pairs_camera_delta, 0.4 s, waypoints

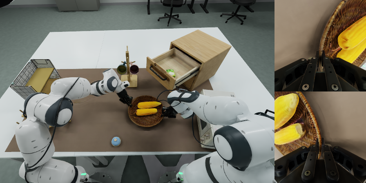R 196 187 1035, -50 48 72, 81 55 19, 9. L -58 115 1097, 45 77 46, 79 -9 -61, 9. Camera 961, -2 -62 -79

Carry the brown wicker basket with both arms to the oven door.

R: position x=+2 y=-1 z=+1 rotation rx=-0.1 ry=+0.0 rz=-0.2 grip=+32 | L: position x=+0 y=+0 z=+0 rotation rx=-0.4 ry=-0.2 rz=-0.1 grip=+32
